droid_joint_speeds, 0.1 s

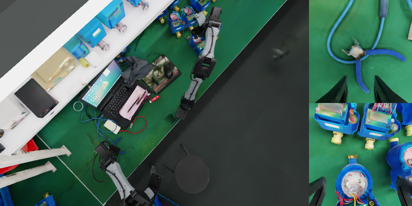R joints -82 118 116 -61 -18 -46, 119 -798 186, 36 -39 -85, -55 -82 14, 98. L joints -24 102 73 -50 -1 -18, 334 167 68, 18 -6 -98, -10 -99 4, 37. Camera 127 -42 1223, 7 -16 -98, -92 -38 0

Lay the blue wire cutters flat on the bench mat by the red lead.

[0.00, 0.00, 0.00, 0.00, 0.00, 0.00, 0.00, 0.02, 0.32, -0.03, 0.03, 0.03, 0.01, 0.63]
